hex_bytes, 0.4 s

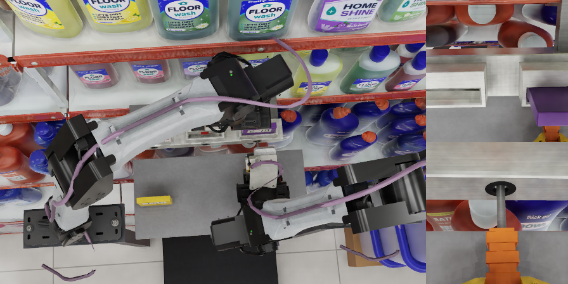R 96 1080 181, 0 67 74, 99 -7 7, 16. L 30 970 264, 1 99 10, 100 -1 5, 91. Camera 1116, 0 98 22, 100 0 0

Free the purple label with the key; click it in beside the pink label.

800800800800800800FFF806A1E8427FE7F57FA078
